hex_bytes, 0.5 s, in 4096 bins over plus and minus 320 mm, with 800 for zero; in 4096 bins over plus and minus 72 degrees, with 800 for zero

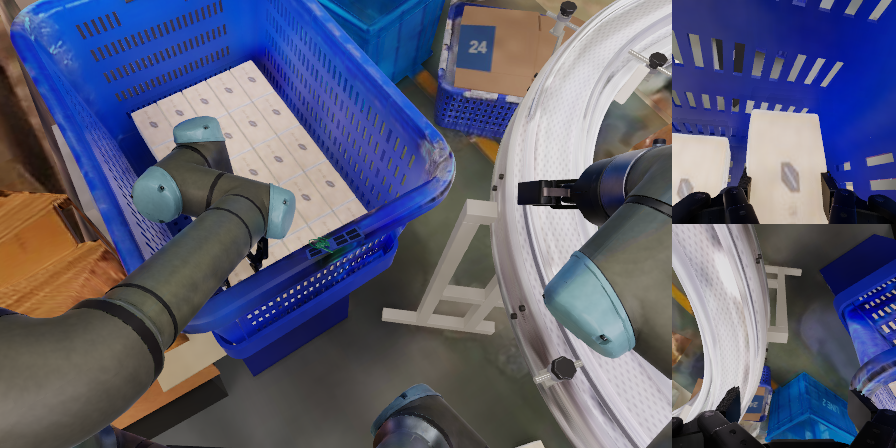R 300 567 348, 1 87 49, -100 -1 3, 88. L -174 897 356, 14 85 -50, -81 -20 -56, 55. Camera 987, 0 88 48, 100 0 0

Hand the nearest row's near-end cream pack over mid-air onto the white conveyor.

8008008008008008000008418167A780080080097F
